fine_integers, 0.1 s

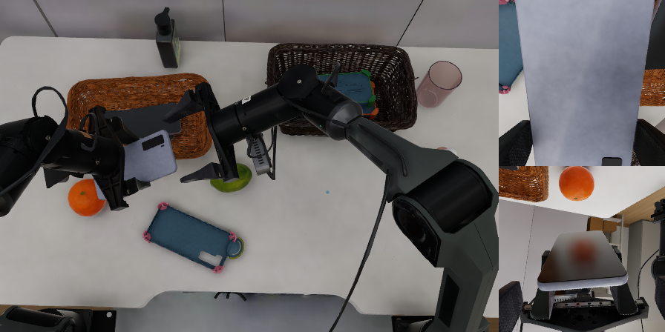R 286 111 224, -23 86 -46, -94 -32 -12, 99. L 269 189 195, 24 -37 -90, 95 30 12, 75. Camera 3 1 907, 35 0 -94, 2 -100 1
28608,11073,22381,-18481,12302,10186,9891,26943,18883,19546,16275,21651,-2193,7506

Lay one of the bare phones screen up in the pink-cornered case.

28704,12240,21984,-18443,12279,10062,9916,26953,18887,19537,16270,21651,-2187,3388
